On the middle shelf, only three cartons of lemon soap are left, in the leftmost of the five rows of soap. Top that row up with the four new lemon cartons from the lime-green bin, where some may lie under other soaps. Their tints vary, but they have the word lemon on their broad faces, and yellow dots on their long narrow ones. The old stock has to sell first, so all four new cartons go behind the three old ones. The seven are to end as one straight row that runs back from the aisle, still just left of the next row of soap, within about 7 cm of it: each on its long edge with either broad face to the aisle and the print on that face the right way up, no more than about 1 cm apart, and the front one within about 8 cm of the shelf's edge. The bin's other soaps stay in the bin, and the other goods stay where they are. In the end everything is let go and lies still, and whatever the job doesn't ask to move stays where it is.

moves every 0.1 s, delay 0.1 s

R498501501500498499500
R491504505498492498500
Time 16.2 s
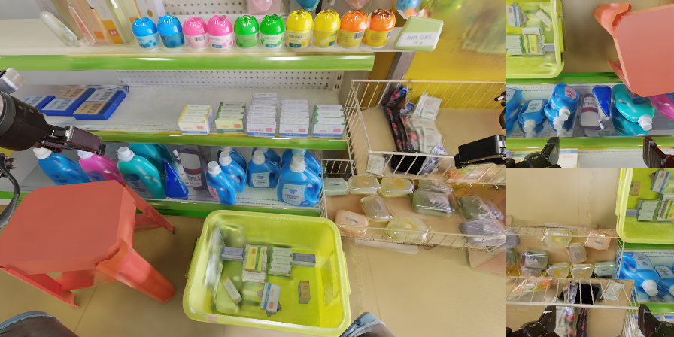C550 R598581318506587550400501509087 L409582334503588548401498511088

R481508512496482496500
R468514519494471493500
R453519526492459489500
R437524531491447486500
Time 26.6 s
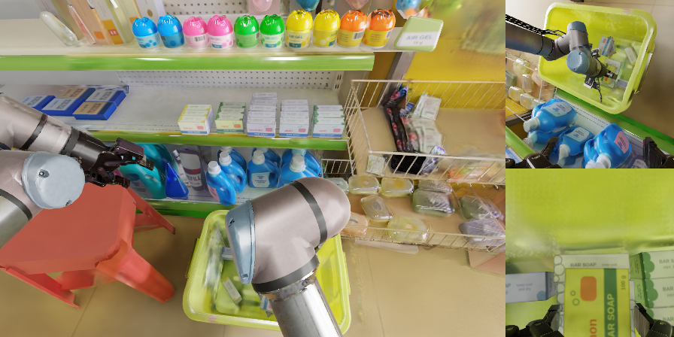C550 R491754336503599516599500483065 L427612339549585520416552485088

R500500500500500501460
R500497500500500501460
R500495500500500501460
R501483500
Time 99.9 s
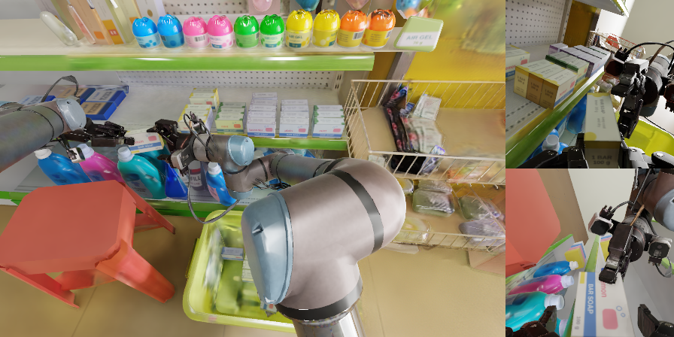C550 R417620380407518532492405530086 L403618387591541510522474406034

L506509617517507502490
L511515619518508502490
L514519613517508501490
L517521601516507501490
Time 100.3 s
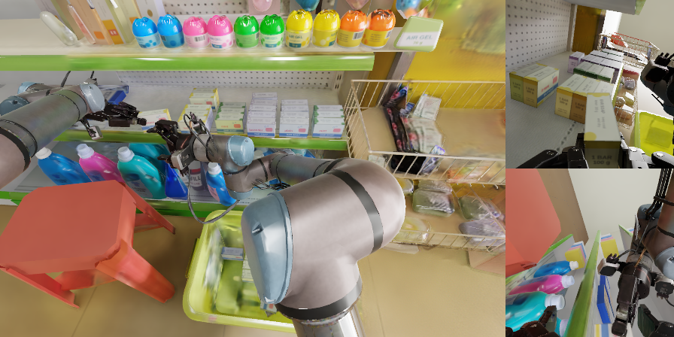C550 R417620380407518532492405530086 L404620415590541510517487402034

L517520583514506501490
L514517561510504501490
L510511539507503500490
L506507523504502500490
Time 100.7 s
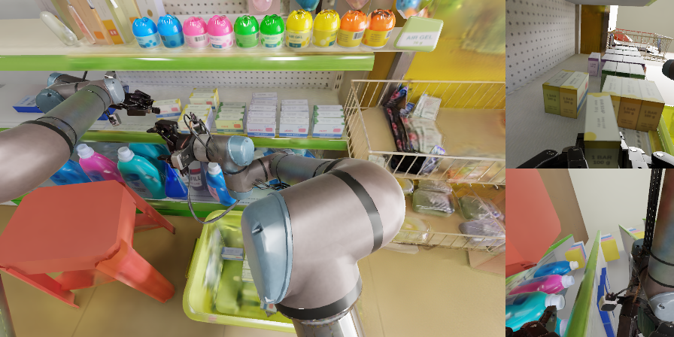C550 R417620380407518532492405530086 L408625434591541510512498401034

L503503512
L502501506
L501500503
hold
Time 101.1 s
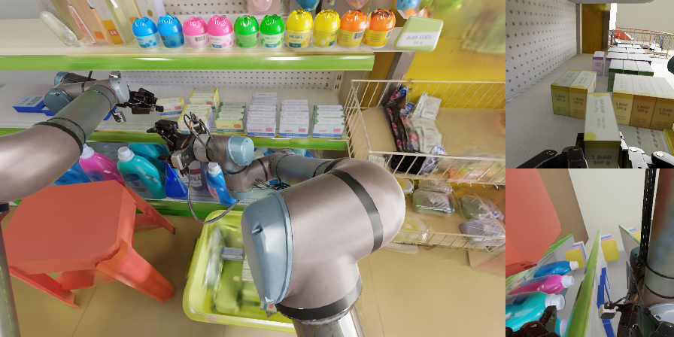C550 R417620380407518532492405530086 L409626436591541510511500401034

hold
hold
hold
hold
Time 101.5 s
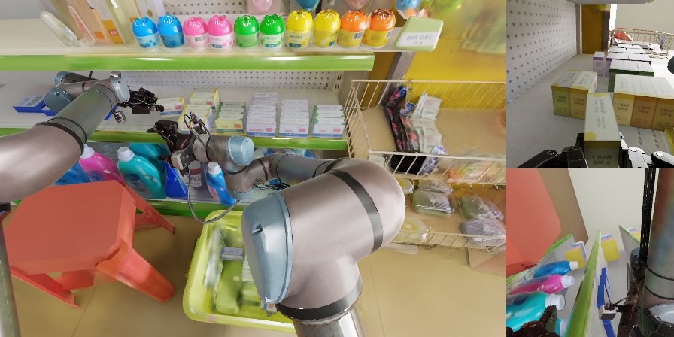C550 R417620380407518532492405530086 L409626436591541510511500401034

hold
R501502500498501500500
R503508500493502500500
R507519501486505499500
R512531500477509499500
R519545499468513498500
R526559496459517497500
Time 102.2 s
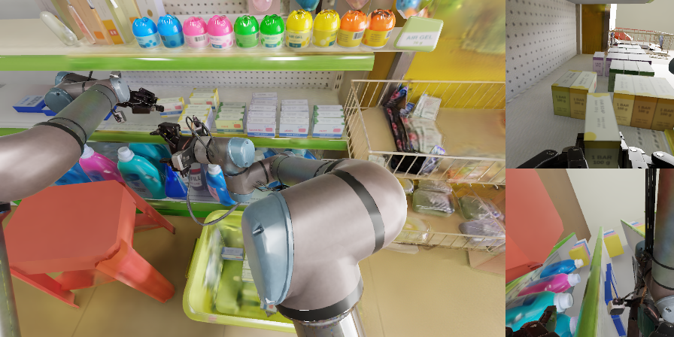C550 R419627380409525534494412547086 L409626436591541510511500401034

R533573491451521497500
R541584484445526496500
R549594475440530495500
R557602464437534494500
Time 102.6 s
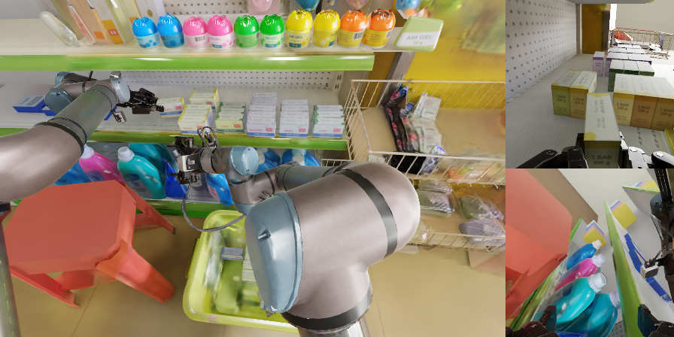C550 R426644377416541536502436577086 L409626436591541510511500401034

R564607453436538493500
R551582460451530494500
R556583452452532492500
R561582443452535491500
